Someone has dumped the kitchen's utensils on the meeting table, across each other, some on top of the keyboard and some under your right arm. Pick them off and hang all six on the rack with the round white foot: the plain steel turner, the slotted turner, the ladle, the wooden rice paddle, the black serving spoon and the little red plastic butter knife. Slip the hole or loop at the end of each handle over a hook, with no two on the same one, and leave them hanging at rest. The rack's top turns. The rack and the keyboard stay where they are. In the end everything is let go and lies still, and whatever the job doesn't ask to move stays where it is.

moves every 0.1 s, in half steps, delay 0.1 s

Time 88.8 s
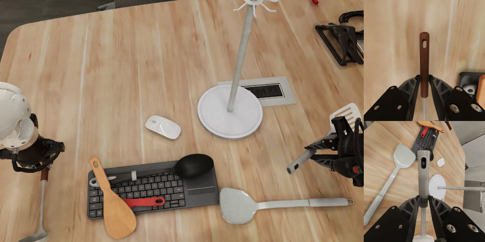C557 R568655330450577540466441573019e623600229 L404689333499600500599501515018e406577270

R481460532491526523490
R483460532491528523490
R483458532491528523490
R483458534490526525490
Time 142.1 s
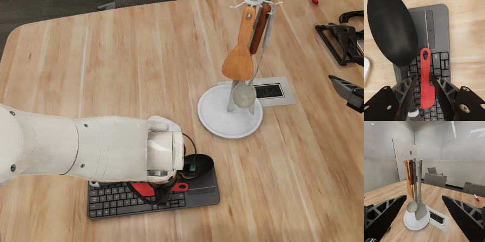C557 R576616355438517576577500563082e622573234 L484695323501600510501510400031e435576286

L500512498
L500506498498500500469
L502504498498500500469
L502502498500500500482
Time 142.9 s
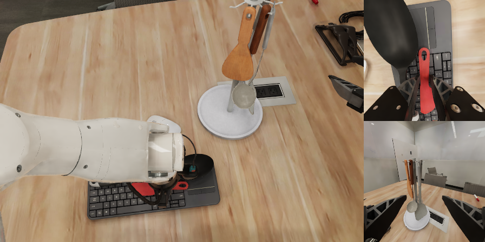C557 R576616355438517576577500563082e622573234 L484696323501600510501510400019e436577287

L501470494
L501460492
L501448494
L501440496e498450484
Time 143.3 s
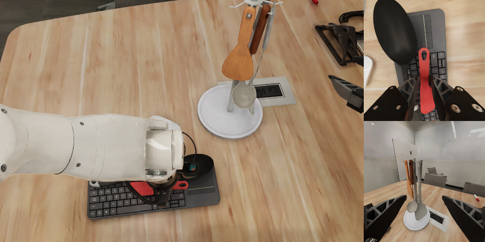C557 R576616355438517576577500563082e622573234 L484690322501600509500509400019e434573285

L502462500e503466490
L500488500
hold
hold
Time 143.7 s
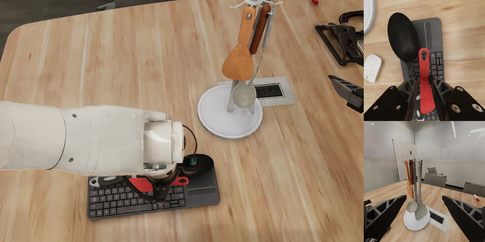C557 R576616355438517576577500563082e622573234 L484684322501600510501510400019e434567283

hold
L505490507501498496490
L510480514501496490490
L518464529506494483490
L523454536507494479490
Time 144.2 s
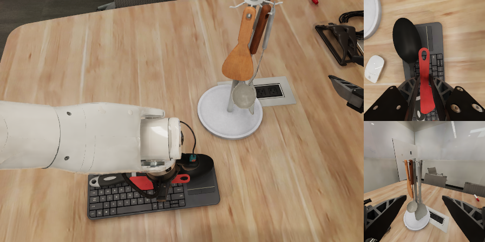C557 R576616355438517576577500563082e622573234 L485681324506599511503510401019e432566282

L530442545508492473490
L533432551510490469490
L531428555511490467490
L531430553509490467490
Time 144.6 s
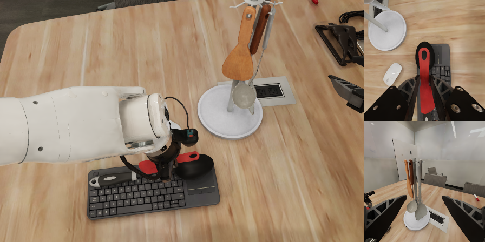C557 R576616355438517576577500563082e622573234 L492669332526595517511515402019e424565279

L527430552508488469490
L527428552508488469490e464518487
L525426554509488467490e465524489
L523428552507488467490
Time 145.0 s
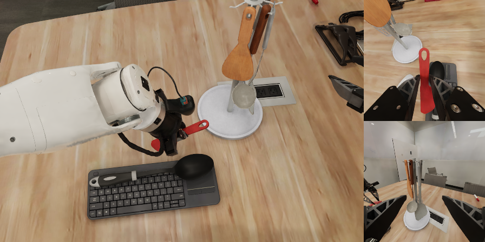C557 R576616355438517576577500563082e622573234 L498654343545585526523516404019e418567276

L523428552507490467490
L521428551507490467490
L517428551507488467490
L517424551507490467490
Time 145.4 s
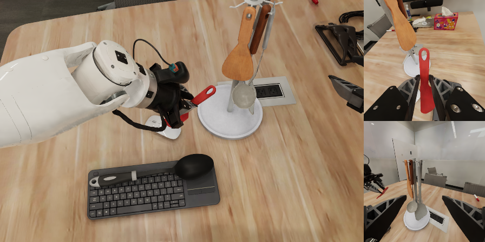C557 R576616355438517576577500563082e622573234 L503639354563570533534513407019e413570274

L515424551507490467490e488532500
L513422550507490467490e490534503
L511424550507490467490
L511424548508490469490
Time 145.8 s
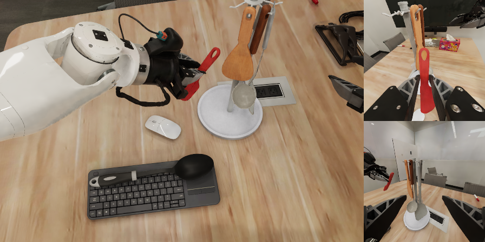C557 R576616355438517576577500563082e622573234 L506622364576551541543508410019e411575275

L514432546508492471490
L516438545506494473490
L514466530504496484490
L510488518503496494490e509516509
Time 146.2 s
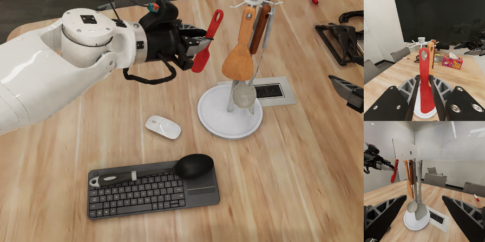C557 R576616355438517576577500563082e622573234 L510609372582533547549503413019e413578276

L510498512e507516507
L508498511501500496490
L508498511
L508498511500498498490
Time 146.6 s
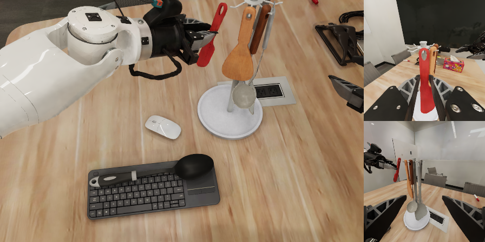C557 R576616355438517576577500563082e622573234 L512608375582530548550503413019e415581278

L509496507
L503498505
hold
hold
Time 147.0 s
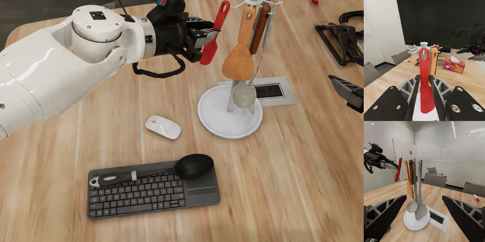C557 R576616355438517576577500563082e622573234 L513607376582530548550503413019e416581279

hold
L501502504500502498490
L505504507
L507506507
L511504508
L511504506
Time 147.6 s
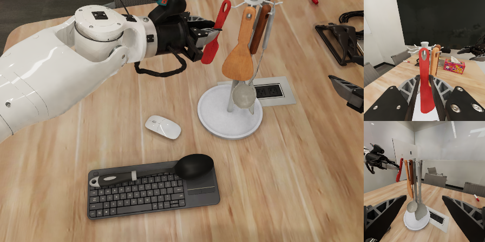C557 R576616355438517576577500563082e622573234 L514608377583529548550502413019e418582280

L511504506
L509504507
L511504506
L513506508505502495490
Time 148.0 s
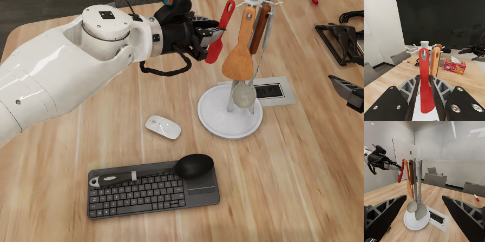C557 R576616355438517576577500563082e622573234 L517609379583529548549502413019e420583281

L517508510508502487490
L515512508508496485490
L518508505508490485490
L519506495508484485490
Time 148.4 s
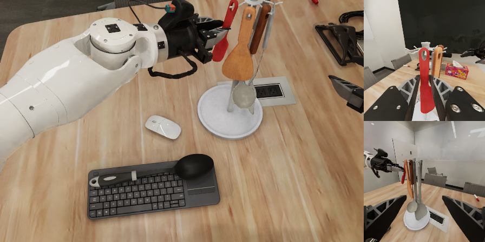C557 R576616355438517576577500563082e622573234 L520610381584519551552503414019e421587282

L516506490508480487490
L518506486510480487490
L518504488510478487490
L516506488508476489491
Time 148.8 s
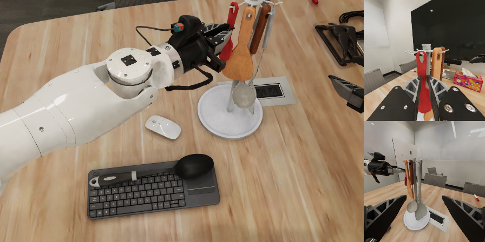C557 R576616355438517576577500563082e622573234 L522611381575506565565503424005e420592282

L518504488510476489500e512536504
L520504487507476493500e517532506
L500500500500500500500
L500500500500500500500
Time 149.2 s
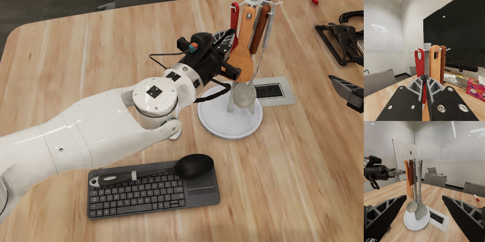C557 R576616355438517576577500563082e622573234 L525612379565499576576502435000e422597283

L484500512502488500500
L514504490
hold
hold
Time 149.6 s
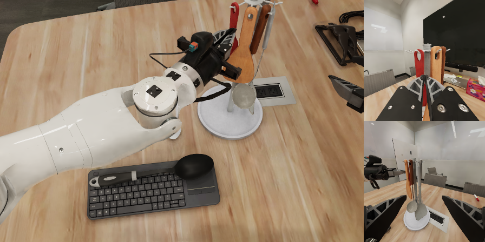C557 R576616355438517576577500563082e622573234 L524612380563499578578502437000e422597283

hold
L495490489498498500500
L491480479
L499458478493494505500
L506446485487490508500
L514434486487490506500
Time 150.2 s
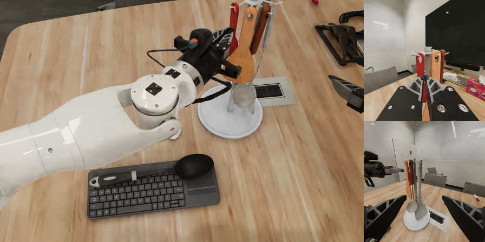C557 R576616355438517576577500563082e622573234 L522608377559505581581501441000e420594282

L516442488485488506500
L518460490491486505500
L520476491498484502500e530500514
L521496491498482502500e536512515
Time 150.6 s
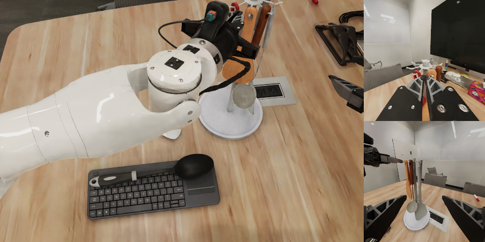C557 R576616355438517576577500563082e622573234 L525598375549514586587500450000e424587284

L521498491500482500500
L519500493500482500500
L517500496500480498500
L521500497500478498500
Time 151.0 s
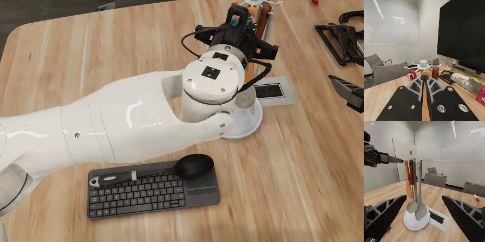C557 R576616355438517576577500563082e622573234 L529598374536514592593500463000e433588287

L521500497500478500500
L518498499500480500500
L516498500500478500500
L510500499498488498500
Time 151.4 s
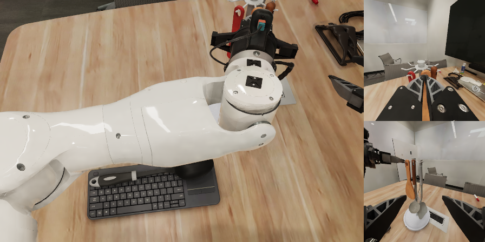C557 R576616355438517576577500563082e622573234 L532598374521514597598501479000e444588290

L510500501498490498500
L507500505500484500500
L514500500500486500500
L510500503500486500500
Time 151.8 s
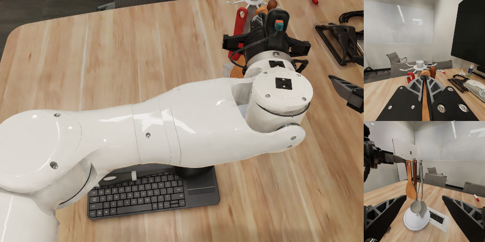C557 R576616355438517576577500563082e622573234 L535597374511514598599500488000e453588290

L510500503500484500500
L512500504500486500500
L504502503500492500500
L498502502
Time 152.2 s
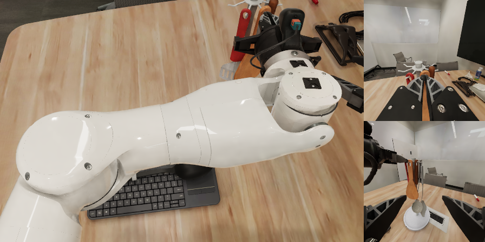C557 R576616355438517576577500563082e622573234 L537597374503514599600500497000e461588290

hold
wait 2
L494498483500502498500
L486496468500506498500
L478504456496510497540
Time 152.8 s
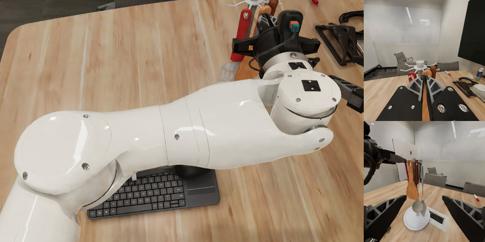C557 R576616355438517576577500563082e622573234 L536597373501514599600500499000e461588290

L469510451493512495540
L461526458488506488540
L458540468484498486540
L463540477484498488538
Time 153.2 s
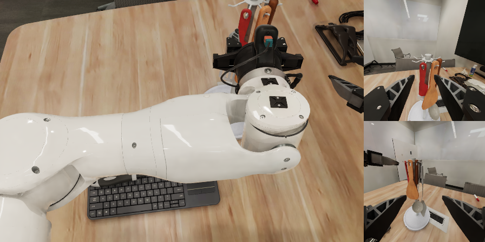C557 R576616355438517576577500563082e622573234 L527601364507520598600494494052e447591290

L462538481484496486522
L456544482482492483507
L458544482482492483500
L456544484482490483500e465506491
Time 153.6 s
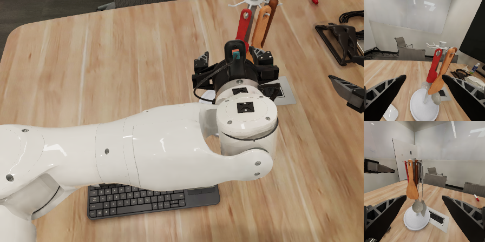C557 R576616355438517576577500563082e622573234 L518611361505532595599483501082e439595289

L454546483482488481500e465502491
L460536486486490486500
L460540484484488486500
L456544484482486481500
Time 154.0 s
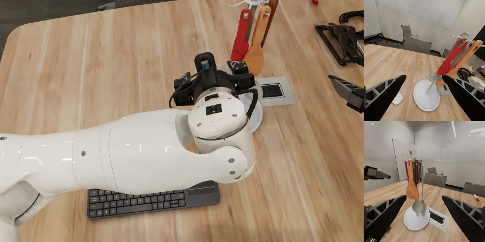C557 R576616355438517576577500563082e622573234 L509620358502543590595472512082e432597287

L464536487484488484500e469498490
L464536487484488484500e469490490
L457538488484486482500
L465534489488488486500
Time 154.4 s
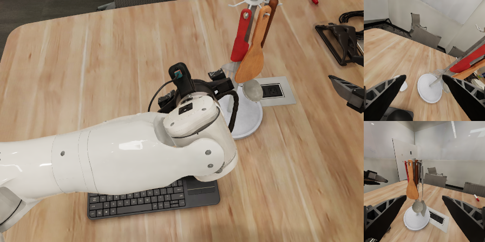C557 R576616355438517576577500563082e622573234 L500629355499554584589462526082e426599284

L469532488488486484500
L460542484482482481500e468494485
L467532489486488486500e473478490
L469524492490488486500
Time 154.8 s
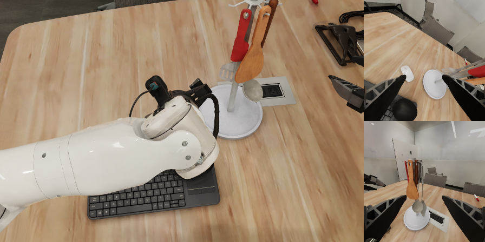C557 R576616355438517576577500563082e622573234 L492638352497564577580456540082e420601281

L460540486484480482500
L471530490488486488500
L473528490488486486500e479488489
L462540484483480479500e470488482
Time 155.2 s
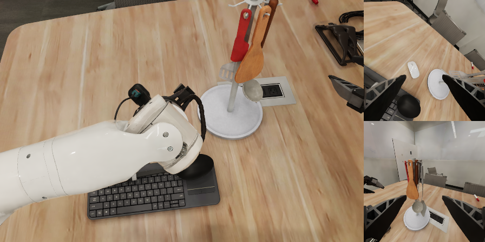C557 R576616355438517576577500563082e622573234 L485644350496572570570452553082e415602278

L450544485480476481500
L454546481481474479500
L458544482481474479500
L458546480479474479500e475508476
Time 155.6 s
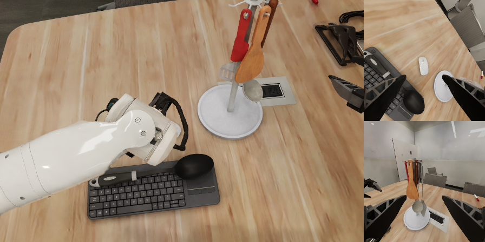C557 R576616355438517576577500563082e622573234 L477653346496580559554452569082e410603274

L460544480481474479500e475504476
L458542482480474483500
L463542477478474483500
L461542476478472481500
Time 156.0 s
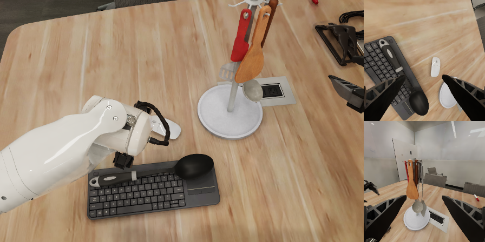C557 R576616355438517576577500563082e622573234 L468664341499590543529459586082e404606268

L463542475478474481500
L463542475478474483500
L467538475480476485500
L473530478483480490500
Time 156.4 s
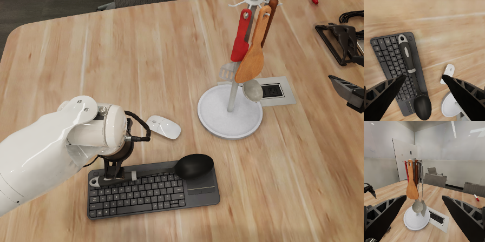C557 R576616355438517576577500563082e622573234 L460673334505596528507472596082e401610263

L478524483487482492500
L489512490493490495500e500524488
L489510490493494495500e502526488
L493512489491494493500
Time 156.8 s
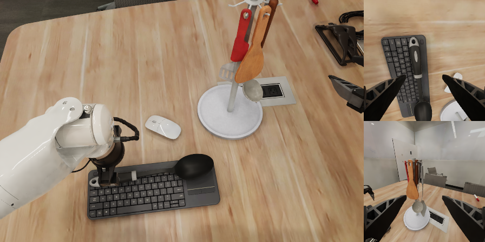C557 R576616355438517576577500563082e622573234 L456677331507598520496480598082e400614260

L489512490493492495500
L491508491494494497500
L493508491494494497500
L493508493495494495500
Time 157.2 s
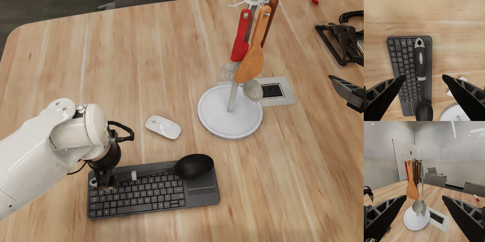C557 R576616355438517576577500563082e622573234 L455680329509598515491486599082e400616258

L491508493495494495500
L493506495496494497500
L496504497e505514495
Le505514497
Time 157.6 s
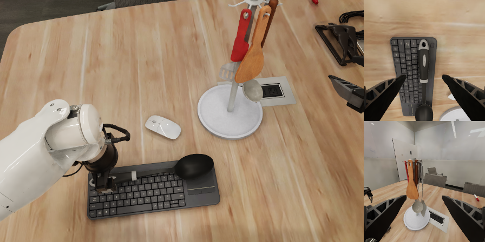C557 R576616355438517576577500563082e622573234 L453681327511599512487489599082e399616257

hold
hold
hold
hold
L501526504500500502471
